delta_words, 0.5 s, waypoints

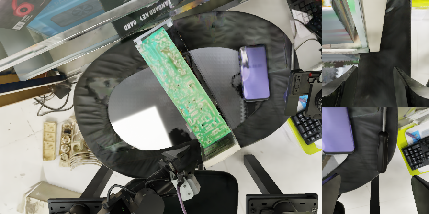R 297 646 -84, -1 94 33, 100 -1 7, 86. L 41 739 -272, 80 39 45, 49 1 -87, 44. Camera 784, -6 98 -18, 100 6 0

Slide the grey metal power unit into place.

R open 1 L right 44 up 1 away 29 cw 2 tipright 1 close 1
